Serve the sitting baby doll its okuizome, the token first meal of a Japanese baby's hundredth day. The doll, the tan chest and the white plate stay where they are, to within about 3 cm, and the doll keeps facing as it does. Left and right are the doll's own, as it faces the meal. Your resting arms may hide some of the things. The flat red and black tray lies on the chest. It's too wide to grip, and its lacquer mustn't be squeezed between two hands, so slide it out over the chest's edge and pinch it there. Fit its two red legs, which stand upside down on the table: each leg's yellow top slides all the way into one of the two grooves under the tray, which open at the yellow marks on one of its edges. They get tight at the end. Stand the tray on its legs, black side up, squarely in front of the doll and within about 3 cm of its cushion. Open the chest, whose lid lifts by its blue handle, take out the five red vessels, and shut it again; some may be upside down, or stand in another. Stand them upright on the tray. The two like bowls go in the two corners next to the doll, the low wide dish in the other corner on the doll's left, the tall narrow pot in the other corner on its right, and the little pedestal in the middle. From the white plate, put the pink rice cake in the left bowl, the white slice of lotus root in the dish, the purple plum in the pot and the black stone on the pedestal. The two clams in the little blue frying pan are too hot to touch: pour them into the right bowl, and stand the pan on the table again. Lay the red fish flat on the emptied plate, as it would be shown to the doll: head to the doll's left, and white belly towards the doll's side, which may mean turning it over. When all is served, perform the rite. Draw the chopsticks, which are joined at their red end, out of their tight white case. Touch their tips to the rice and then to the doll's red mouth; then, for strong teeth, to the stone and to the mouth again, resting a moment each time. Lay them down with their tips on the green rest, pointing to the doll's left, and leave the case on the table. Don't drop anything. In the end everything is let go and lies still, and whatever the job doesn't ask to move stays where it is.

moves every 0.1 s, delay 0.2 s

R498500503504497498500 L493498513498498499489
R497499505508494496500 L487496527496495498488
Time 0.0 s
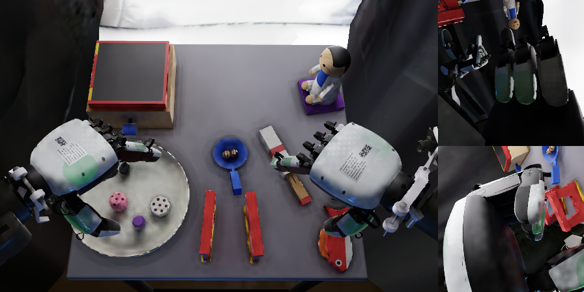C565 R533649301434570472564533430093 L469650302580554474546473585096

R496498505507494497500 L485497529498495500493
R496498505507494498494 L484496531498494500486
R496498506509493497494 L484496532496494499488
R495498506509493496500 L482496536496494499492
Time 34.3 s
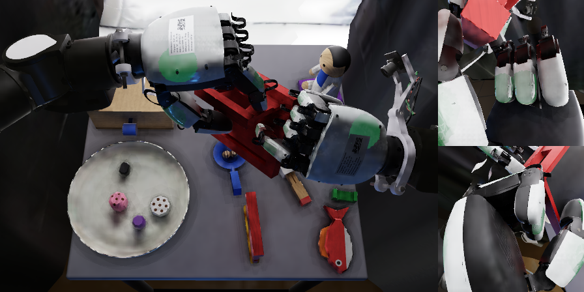C565 R518630316431572498570567525016 L508616316558549435579446529033

R501505498 L486491512502495498500
R501503498 L490495512501495498500
L492496511501496499500
L493496511501496499500
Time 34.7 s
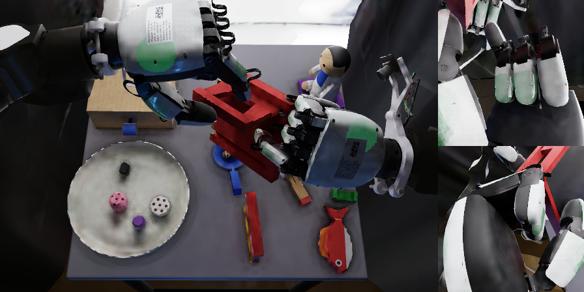C565 R518632315432574497571566525016 L503613317559550436578445530034

L493496512501495499500
L494497509501496499500
L496498505
L497499503
L499499502
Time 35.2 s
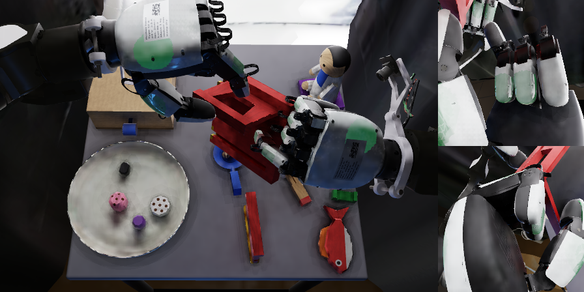C565 R518632315433574496571566525016 L502613318561550438577444531034

hold
hold
hold
hold
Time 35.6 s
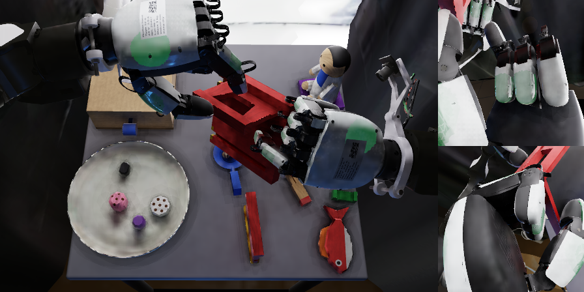C565 R518632315433574496571566525016 L502612319561550439577444531034

R504501503496503502490
R508502505492506504490
R511502509489508506490
R513501510487509508490
R513500512486509509490
R512499515486509509490
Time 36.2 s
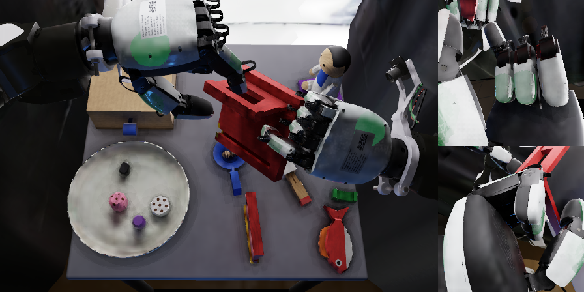C565 R521633317427569493568573511016 L502612319561550439577444532034

R512498517487509508490 L504510494502502506500
R511498517487509509490 L508519489504503511500
R511498518487509508490 L512526483505504515500
R512498518488509508490 L515529479506504516500
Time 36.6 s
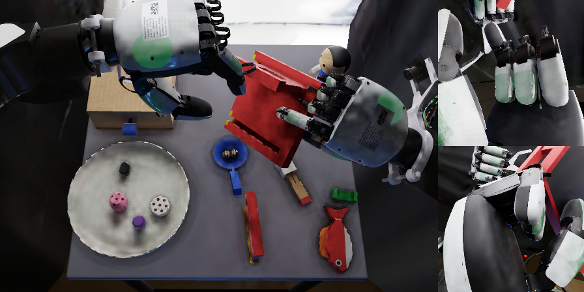C565 R526632323418557491558581488016 L502615319559554440579447531034

R508499513492506505490 L512521484505504512500
R508500512492506505490 L511521483504504512500
R509500513490507507490 L511526483505503514500
R508499513492506506490 L510523485505503512500
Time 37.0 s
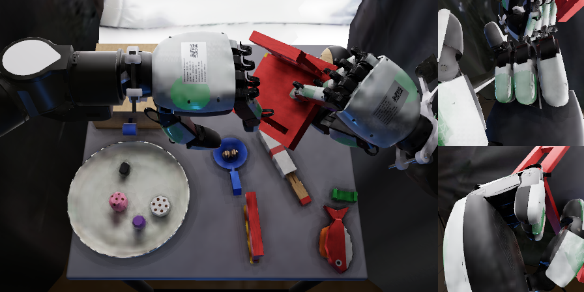C565 R530631328412547491547583470016 L506625312544568442589462524034

R507499511494504504490 L512524483505504511500
R506499510494504504490 L512529482506504513500
R505499509495504504490 L511527483505504512500
R502500504498502502490 L511526483505505511500
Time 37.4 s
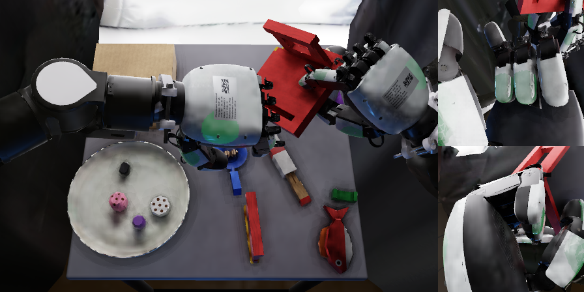C565 R533631333408539493538582458016 L508634308531579446595476519034

L510526485506504510500
L509525486505504509500
L508520487504504507500
L506511493503502504500
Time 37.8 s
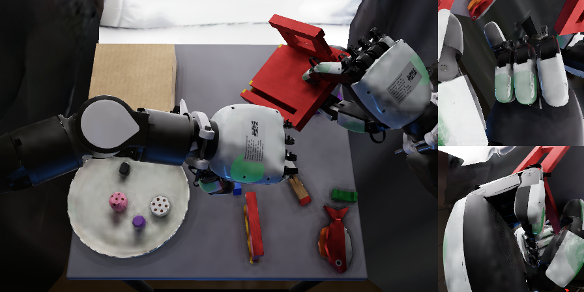C565 R534631334407537494535581454016 L511644302516586451598490514034

L504510495502502504500
L503511496502502504500
L502511496502502503500
L502510496501501503500
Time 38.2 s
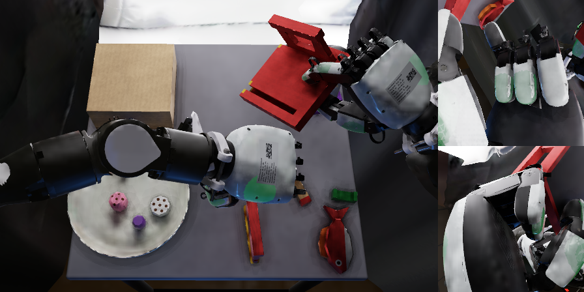C565 R534631334407537494535582454016 L513649300509589454599496511034

L502509496501501503500
L502508496502502503500
L502508496502502502500
L502507496501501502500
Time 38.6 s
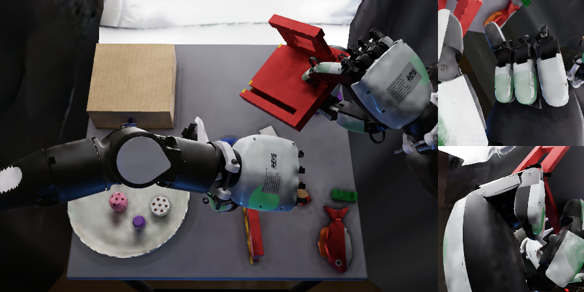C565 R534631334407537494535582454016 L513653299505590456599500510034

L502505497
L502502498
L501501499
hold
